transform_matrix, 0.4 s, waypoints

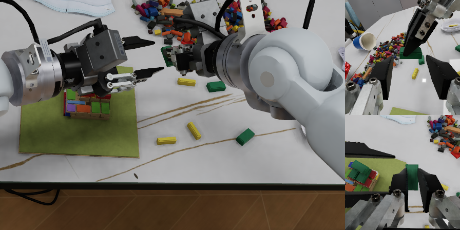R 620 -289 131, 68 22 -70, 30 -95 -1, 15. L 609 -259 130, 34 -92 -18, -90 -27 -34, 44. Camera -15 -13 854, 55 -28 -78, -16 -96 23
right matrix: 0.671 0.298 0.679 0.620 0.200 -0.955 0.221 -0.289 0.714 -0.012 -0.700 0.131; gripper: 0.015
left matrix: -0.266 -0.901 0.343 0.609 -0.278 -0.269 -0.922 -0.259 0.923 -0.341 -0.179 0.130; gripper: 0.044

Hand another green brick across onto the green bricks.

right matrix: 0.670 0.298 0.680 0.620 0.200 -0.954 0.222 -0.290 0.715 -0.013 -0.699 0.132; gripper: 0.000
left matrix: -0.267 -0.901 0.341 0.615 -0.278 -0.267 -0.923 -0.279 0.923 -0.341 -0.179 0.125; gripper: 0.045
